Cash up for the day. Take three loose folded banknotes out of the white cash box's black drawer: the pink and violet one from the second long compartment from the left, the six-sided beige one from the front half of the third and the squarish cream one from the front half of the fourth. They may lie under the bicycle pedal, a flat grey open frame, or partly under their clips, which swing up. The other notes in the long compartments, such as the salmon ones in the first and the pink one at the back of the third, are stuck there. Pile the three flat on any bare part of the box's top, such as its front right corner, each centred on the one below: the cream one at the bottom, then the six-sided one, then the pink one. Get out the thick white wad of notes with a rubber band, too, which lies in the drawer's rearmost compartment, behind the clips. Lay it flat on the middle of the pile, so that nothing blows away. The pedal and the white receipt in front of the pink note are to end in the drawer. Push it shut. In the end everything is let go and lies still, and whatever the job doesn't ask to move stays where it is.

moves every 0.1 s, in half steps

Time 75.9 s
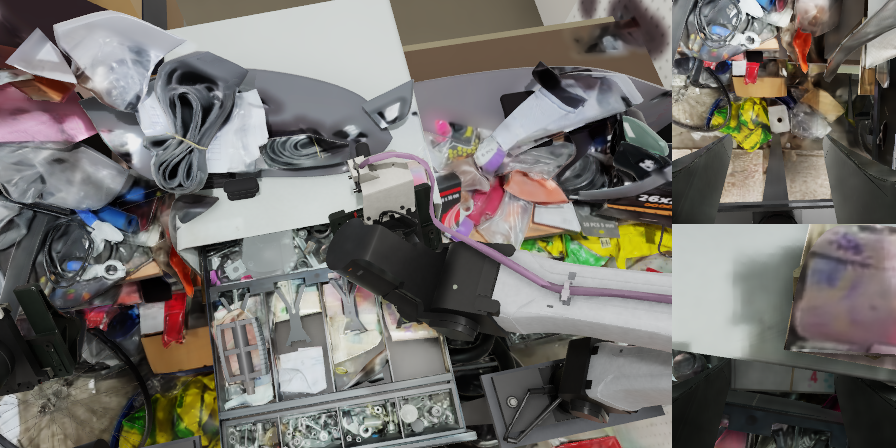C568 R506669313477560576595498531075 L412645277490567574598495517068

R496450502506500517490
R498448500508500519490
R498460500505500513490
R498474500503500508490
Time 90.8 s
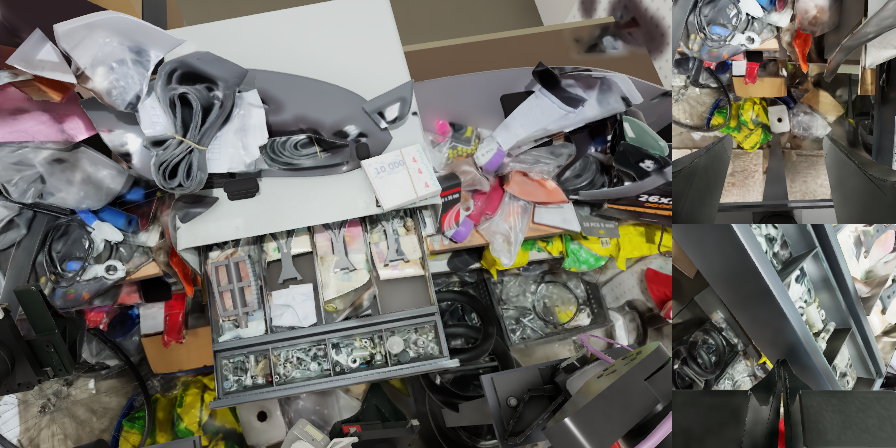C568 R503680264467548581538428558000 L412645277490567574598495517068

R492456634539510496500
R495454638541512496500
R499452639543514494500
R506448633541514492500
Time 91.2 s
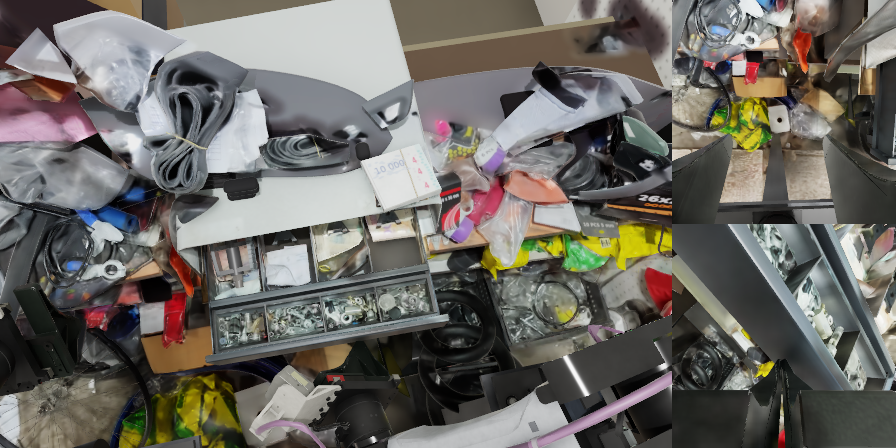C568 R498681278469544585544428553000 L412645277490567574598495517068

R510446634541516490500
R514446630539518488500
R517446624538520486500
R526448597534520485500
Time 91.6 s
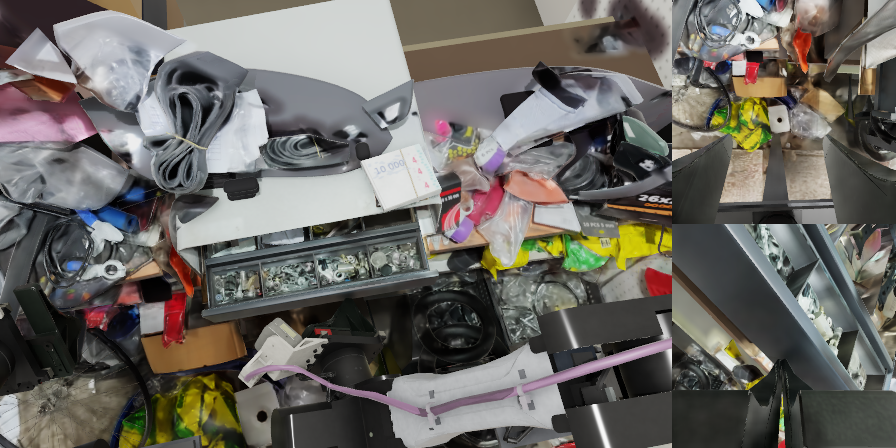C568 R495680291471538588547425547000 L412645277490567574598495517068

R527448585532518487500
R526452579529520491500
R528452581529522493500
R528454575527522493500
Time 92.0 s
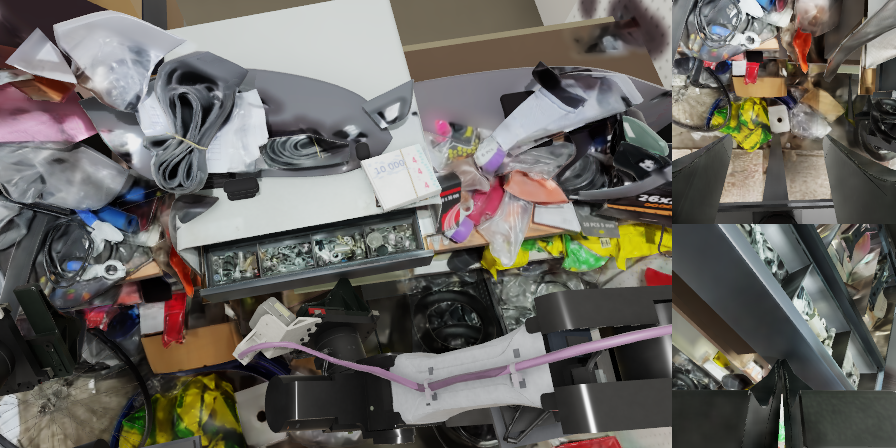C568 R493678299472534590547423543000 L412645277490567574598495517068

R531458568525522491500
R534462562523522490500
R534464560523522492500
R534464562521524494500
